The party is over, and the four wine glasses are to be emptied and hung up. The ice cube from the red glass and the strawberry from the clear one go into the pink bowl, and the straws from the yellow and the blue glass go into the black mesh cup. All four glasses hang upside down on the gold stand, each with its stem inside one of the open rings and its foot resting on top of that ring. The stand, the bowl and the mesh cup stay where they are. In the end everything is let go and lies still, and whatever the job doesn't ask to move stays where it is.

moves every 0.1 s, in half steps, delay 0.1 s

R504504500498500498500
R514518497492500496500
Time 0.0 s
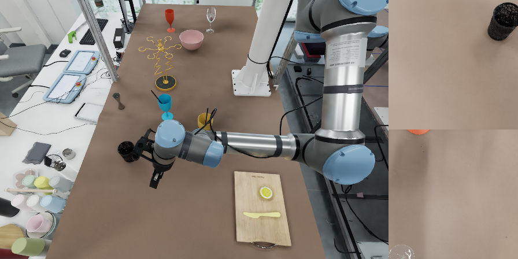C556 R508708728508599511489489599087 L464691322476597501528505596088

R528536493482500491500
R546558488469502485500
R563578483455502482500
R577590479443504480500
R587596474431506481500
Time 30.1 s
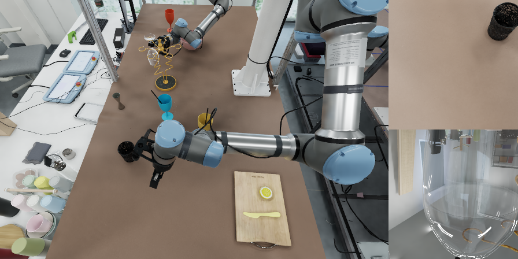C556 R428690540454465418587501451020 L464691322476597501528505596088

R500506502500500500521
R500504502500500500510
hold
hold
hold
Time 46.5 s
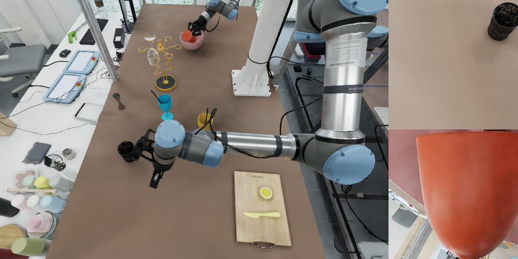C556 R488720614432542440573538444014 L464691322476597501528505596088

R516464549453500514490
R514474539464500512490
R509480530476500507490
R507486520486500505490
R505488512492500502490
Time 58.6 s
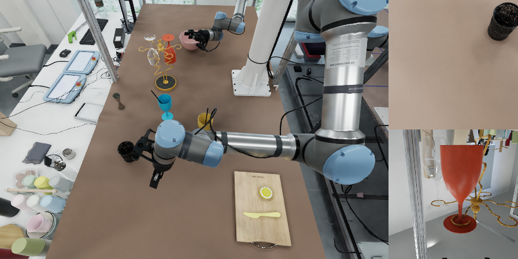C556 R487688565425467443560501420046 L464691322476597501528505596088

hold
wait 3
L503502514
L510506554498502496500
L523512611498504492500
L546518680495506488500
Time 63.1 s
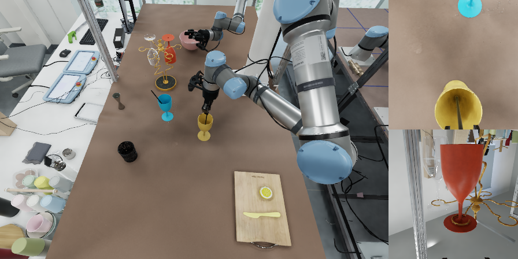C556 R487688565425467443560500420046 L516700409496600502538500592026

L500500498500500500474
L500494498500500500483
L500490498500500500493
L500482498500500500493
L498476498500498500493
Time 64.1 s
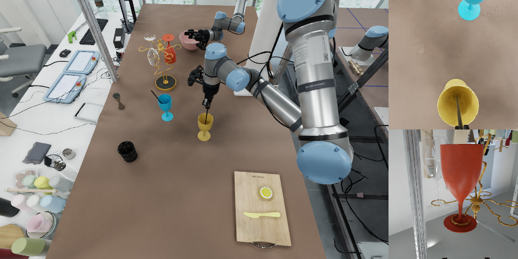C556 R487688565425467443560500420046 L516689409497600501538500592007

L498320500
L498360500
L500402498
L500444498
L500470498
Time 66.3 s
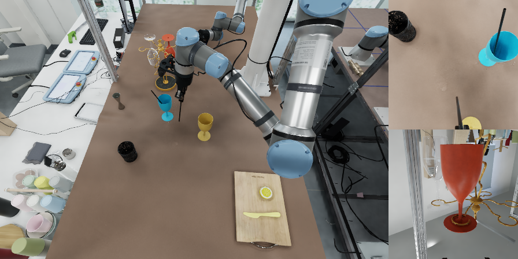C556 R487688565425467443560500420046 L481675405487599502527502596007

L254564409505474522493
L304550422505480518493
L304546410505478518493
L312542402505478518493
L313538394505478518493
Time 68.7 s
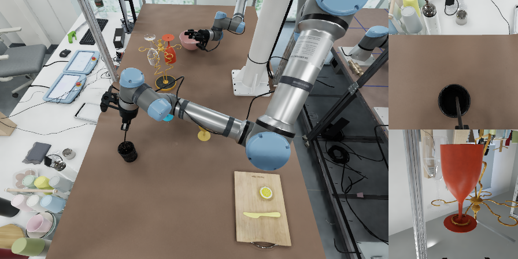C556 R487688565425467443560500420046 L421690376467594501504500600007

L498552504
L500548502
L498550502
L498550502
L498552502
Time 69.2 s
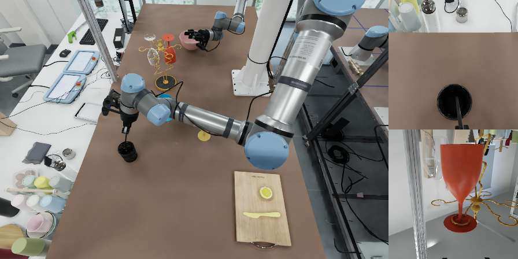C556 R487688565425467443560500420046 L420696376467594501504500600007

L498554502
L498556504
L500550504
L500550504
L500550504
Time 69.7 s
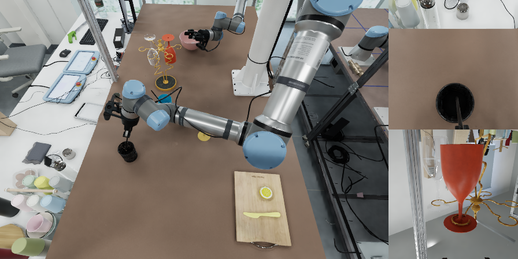C556 R487688565425467443560500420046 L420703376467594501503500600007

L498552504
L498552504
L498554504
L498546506
L498542506
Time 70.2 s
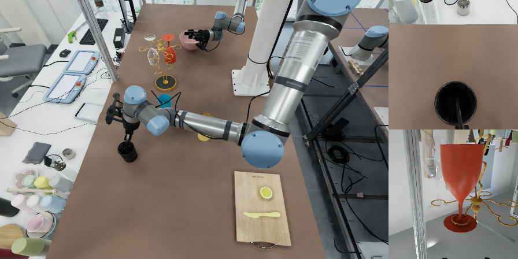C556 R487688565425467443560500420046 L419709376467594501503500600007

L498538506
L500530506500502498514
L500524506
L502516504500502498521
L502510504500502500521
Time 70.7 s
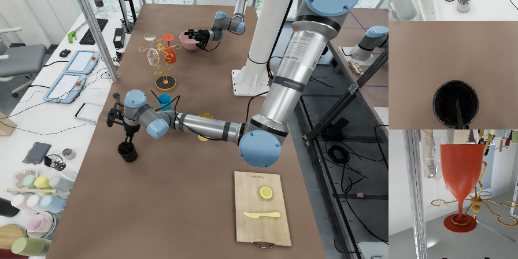C556 R487688565425467443560500420046 L419714376467594501504500600008

L508494506500502500537
L512480505500502500525
L516436505500500500522
L520394501500500500519
L516400497500500500510
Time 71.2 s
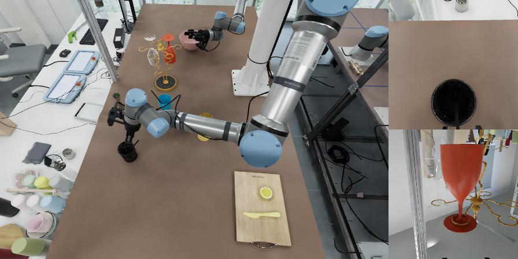C556 R487688565425467443560500420046 L420712377467595501504500600041

L512422495
L508452496
L504476498
L502488498
L502494498
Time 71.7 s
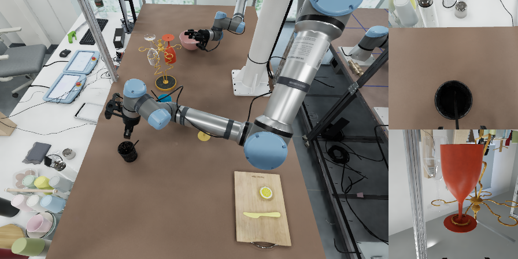C556 R487688565425467443560500420046 L421701377467595501505500600046

hold
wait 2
L500504500
L498504500
L498504500
L500504500
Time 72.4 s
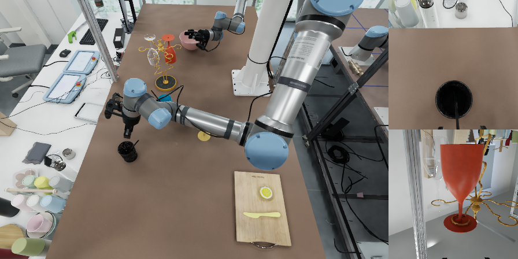C556 R487688565425467443560500420046 L422700376467595501504500600046

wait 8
L498500506502498498500
L499502520502494492500
L500506542503486484500
L501510568505478476500
L506512598507468466500
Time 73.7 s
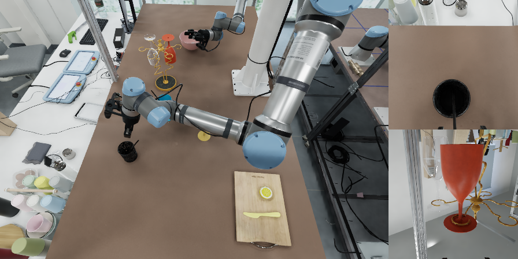C556 R487688565425467443560500420046 L422701378470595501502499600046

L513508626508460458500
L523502651508452450500
L533492673506446446500
L544480690504440444500
L557468700501438442500
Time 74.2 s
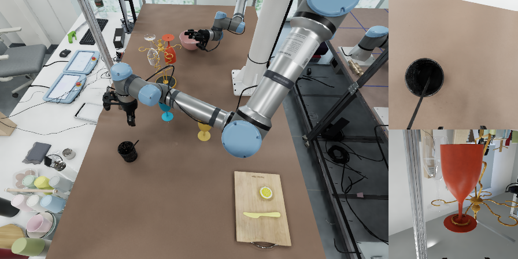C556 R487688565425467443560500420046 L424702397492600501481498598046

L565458703500438444500
L571450699498440446500
L572444689498442450500
L569444669496448456500
L560448642496458464500
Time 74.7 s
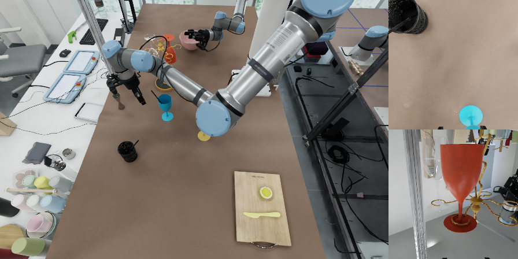C556 R487688565425467443560500420046 L433696427520598503452507587046

L545460604497468474500
L529474569497480484500
L516484539498488490500
L509492520498494496500
L504496510
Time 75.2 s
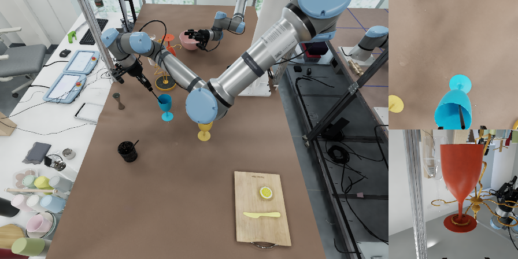C556 R487688565425467443560500420046 L440691442532595505440516579046

L502498504
hold
hold
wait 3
L502512500502500500494
L504524502502500500494
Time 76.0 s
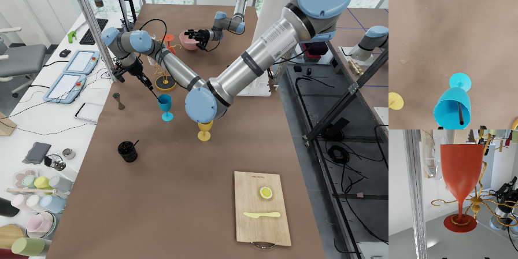C556 R487688565425467443560500420046 L440690442532595505440516578046

L508536502502500500494
L512544499
L510540498
L512542497500500498495
L514544497500500498494
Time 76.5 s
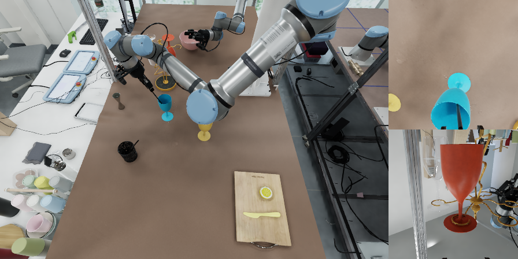C556 R487688565425467443560500420046 L441694443532595506440516578039

L514546497500500498495
L516550497
L514546497500498500489
L514540497500498500492
L510528498500498500466
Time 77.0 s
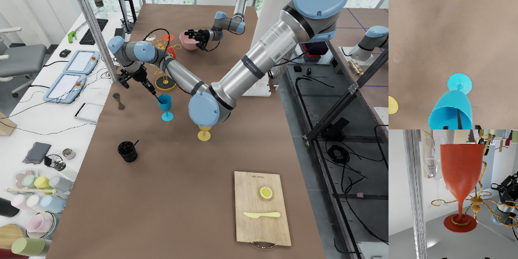C556 R487688565425467443560500420046 L443701443532594506440516578034

L506518498500500500466
L502506498500500500470
L500500496500500500474
L500496496500500500483
L500492496500500500493
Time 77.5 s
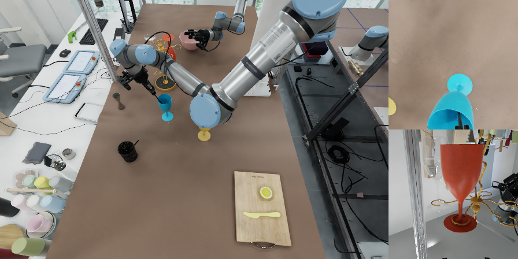C556 R487688565425467443560500420046 L444703444532594506440516578007

L500484496500500500493
L498478496500500500493
L502438496498500504493
L506400498498498508493
L510368498497498512493
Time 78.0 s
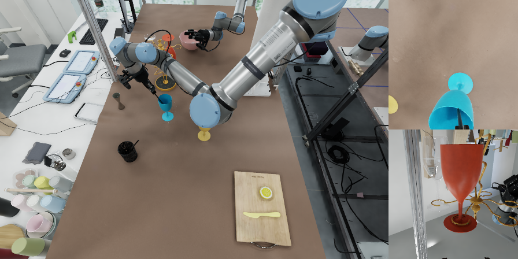C556 R487688565425467443560500420046 L445700444532595505440516579007

L514348497497498514493
L516338497497500514493
L518332497497500516493
L520330497499500516493
L520330497499500516493
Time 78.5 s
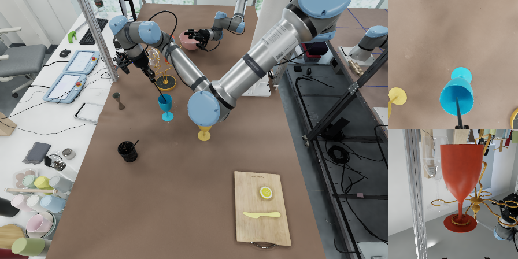C556 R487688565425467443560500420046 L447679444526596504439513578007

L514370497499500512493
L510410496498498508493
L504446496
L500472494
L498484494
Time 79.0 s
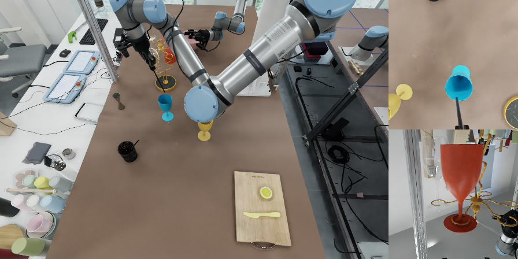C556 R487688565425467443560500420046 L449661445521598503438510578007

L498490494
L498494496
L498496496
hold
hold
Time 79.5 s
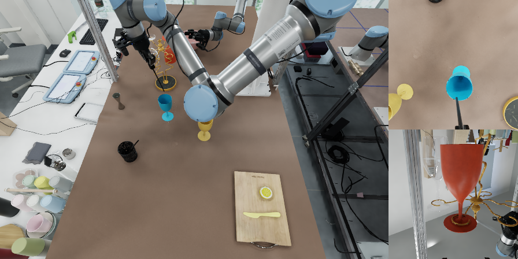C556 R487688565425467443560500420046 L449660444520598503438510578007

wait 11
L498506494500502502493
L485518477498504504493
L468536447496508510493
L446556412493510516493
L429574375489514524493
L413586340487516531493
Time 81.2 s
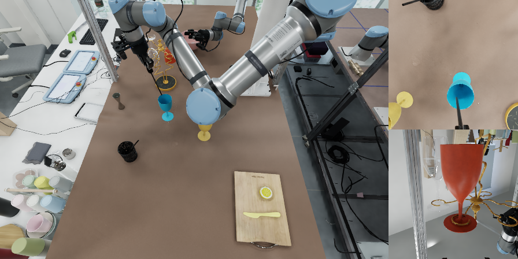C556 R487688565425467443560500420046 L445665437516599501440509580007

L404592312484518537493
L401596292484518541493
L404594282482518545493
L412586280482518545493
L425576285484516545493
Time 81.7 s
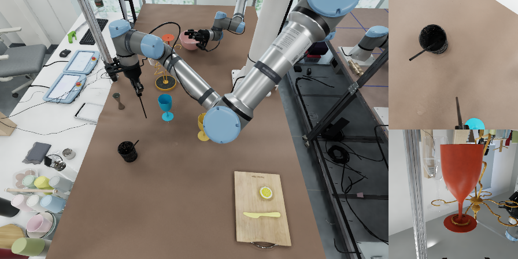C556 R487688565425467443560500420046 L432678412498600493446505584007

L439564298484516543493
L452550320486512539493
L466538351489510532493
L477524389491506524493
L485512427495504516493
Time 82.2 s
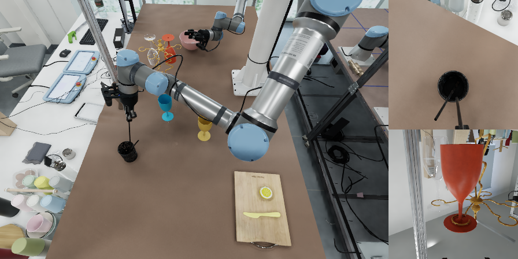C556 R487688565425467443560500420046 L423689382476596486453501588007

L492504454496502510493
L495500474498500506493
L497498486
L498496490
L498496494
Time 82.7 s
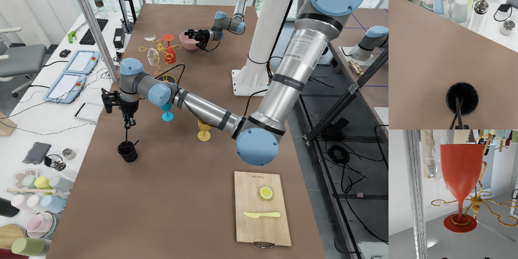C556 R487688565425467443560500420046 L422690377472595485454500589007

L498496494
L498496496
hold
hold
hold
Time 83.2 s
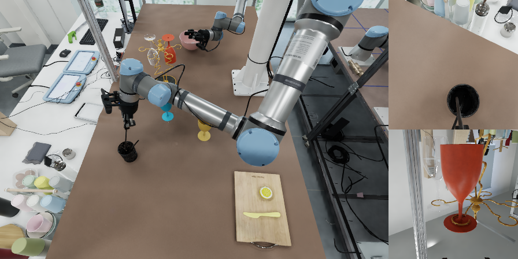C556 R487688565425467443560500420046 L422689376471595485453500588007

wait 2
L500512502
L498524502
L498536500
L496546502
L498554502
L498548502
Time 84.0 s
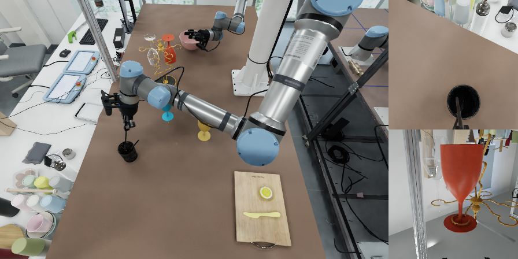C556 R487688565425467443560500420046 L421692376471594485453500588007

L498548502
L500550500
L500552500
L500554500
L498554500
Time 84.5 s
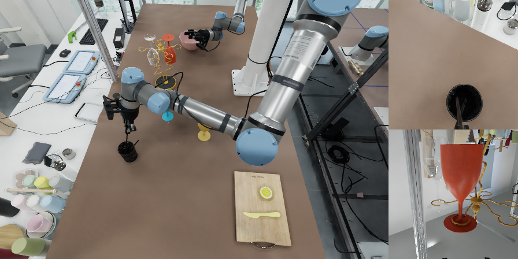C556 R487688565425467443560500420046 L421699376471594485453500588007

L498548502
L498548502
L498550502
L500552502
L500554500
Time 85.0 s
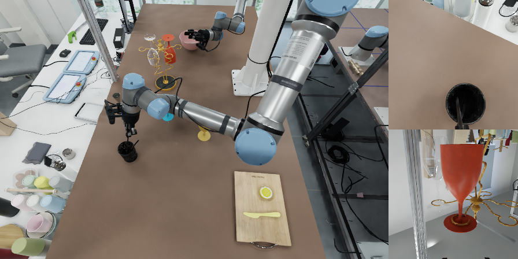C556 R487688565425467443560500420046 L420705375471594485453500588007

L500554500
L500548500
L500544502
L500540502
L500532502500502500514
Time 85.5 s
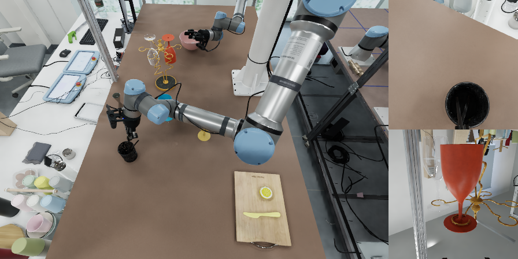C556 R487688565425467443560500420046 L420712375471594485453500588007

L500524504
L502516504500502500521
L502510504500502500521
L506494506500500498537
L512480507500500498525
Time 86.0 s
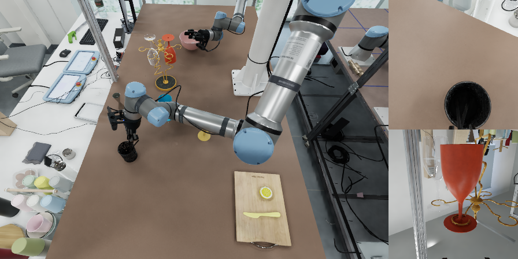C556 R487688565425467443560500420046 L419715375471594485454500589022

L514434509500500498522
L517390511500500500519
L512398505500500500510
L508418502
L506448500
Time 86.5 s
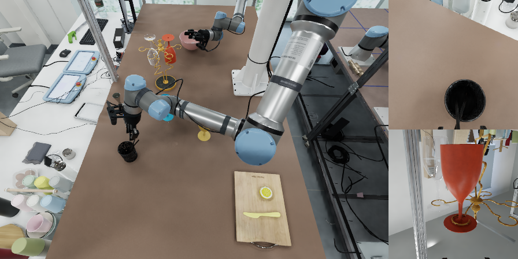C556 R487688565425467443560500420046 L421706377471595485454500589046

L502472498
L500484498
L500490498
L500496498
hold
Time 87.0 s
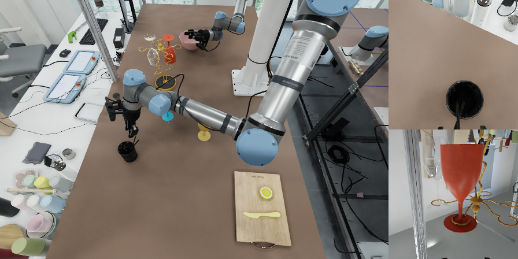C556 R487688565425467443560500420046 L422701376471595485454500589046

hold
L500504500
L500504500
L500504500
L500504500
L500504500
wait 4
L502504510500498500500
L511512528496492500500
L522522553490482500500
L540532586482474501500
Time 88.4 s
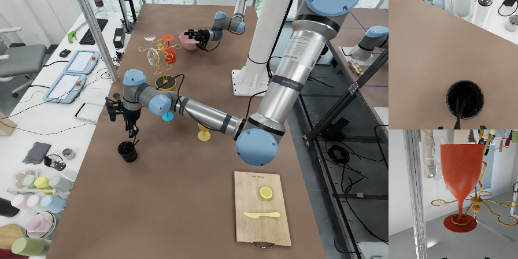C556 R487688565425467443560500420046 L422702377472595484452501588046

L561540617474464503500
L584542642466458507500
L609538661462456512500
L629528671459456520500
L646514672457460526500
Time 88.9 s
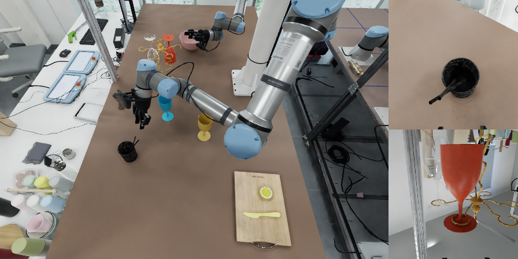C556 R487688565425467443560500420046 L434709397475590463435512575046

L655496667457466532500
L655480655460472536500
L648468640464480540500
L633462620470488537500
L610460597477492533500
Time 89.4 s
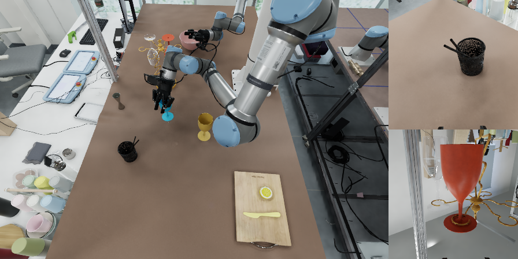C556 R487688565425467443560500420046 L454708418470576443422515561046

L581466573485496527500
L552476548491498518500
L529484529494500510500
L515490515
L506494508
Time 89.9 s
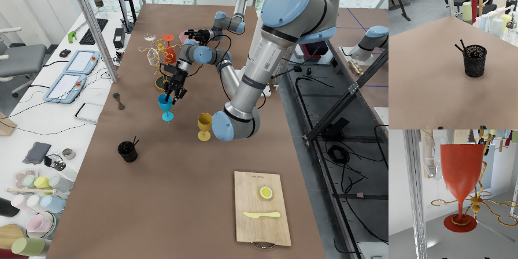C556 R487688565425467443560500420046 L466704428462567436419510558046

L502496504
L502496502
hold
hold
hold
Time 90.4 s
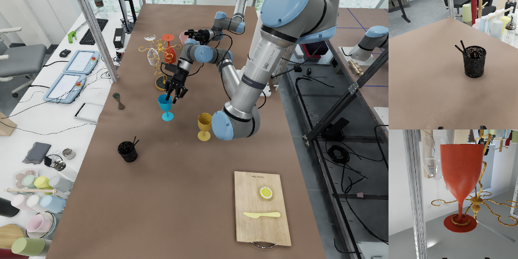C556 R487688565425467443560500420046 L467703429462566435419510558046

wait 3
L504508500500498500500
L522530499498492502500
L550562498494486502500
L584598494488476505500
L618626489482470509500
L647646484477466513500
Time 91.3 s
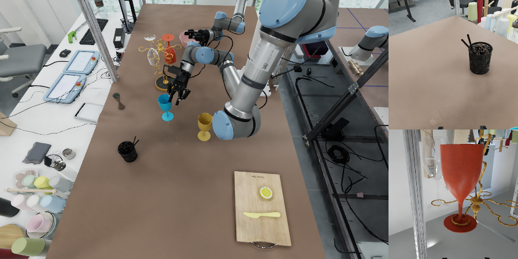C556 R487688565425467443560500420046 L472709429464565433416510554046

L673654478471464517500
L687650472467466523500
L693640468463470528500
L687622464463476530500
L671600465465484532500
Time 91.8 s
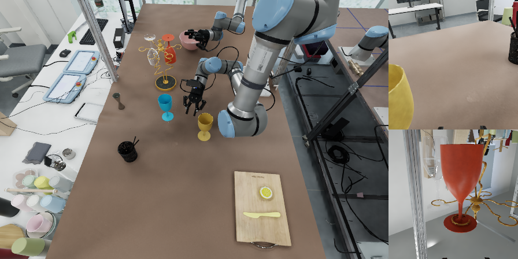C556 R487688565425467443560500420046 L497731426472551418407508537046

L645576468471490527500
L609552475479494523500
L571532483487498515500
L542518488490498508500
L522510493494500504500
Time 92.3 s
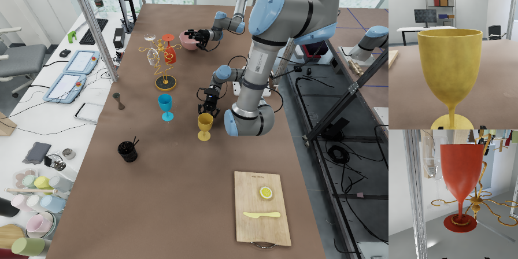C556 R487688565425467443560500420046 L517742423472536411405500530046

L510506494
L504504498
hold
hold
hold
